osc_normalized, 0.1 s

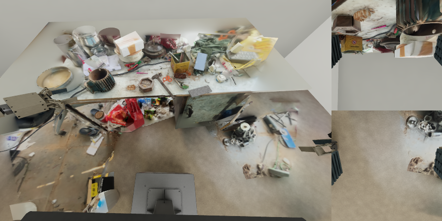R 398 -623 93, 16 7 -99, 36 -93 0, 76. L 604 457 156, 72 -50 -48, 58 81 2, 76. Base. Head 0 62. Camera 303 2 572, 47 0 -88, 2 -100 1

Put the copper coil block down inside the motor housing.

[0.000, 0.000, 0.000, 0.000, 0.000, 0.000, -1.00, 0.000, 0.000, 0.000, 0.000, 0.000, 0.000, -1.00, 0.030, -0.007, -0.005, 0.000, 0.000]
